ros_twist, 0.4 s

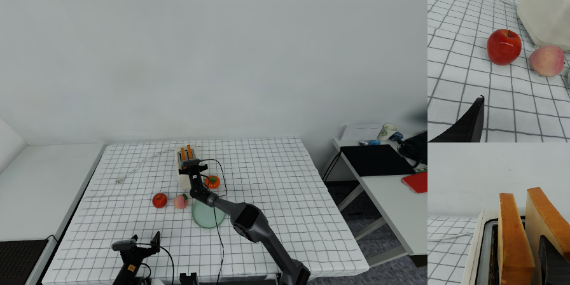R 517 99 189, 97 22 -14, 21 -98 -4, 9. L 166 275 126, 90 -11 -41, 0 -97 26, 100. Camera -98 -25 942, 70 0 -72, -3 -100 -3

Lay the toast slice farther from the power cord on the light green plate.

right_twist: {linear: {x: 0.000, y: 0.000, z: 0.018}, angular: {x: 0.00, y: 0.00, z: 0.00}}
right_gripper: {position: 0.008}
left_twist: {linear: {x: 0.000, y: 0.000, z: 0.000}, angular: {x: 0.00, y: 0.00, z: 0.00}}
left_gripper: {position: 0.100}
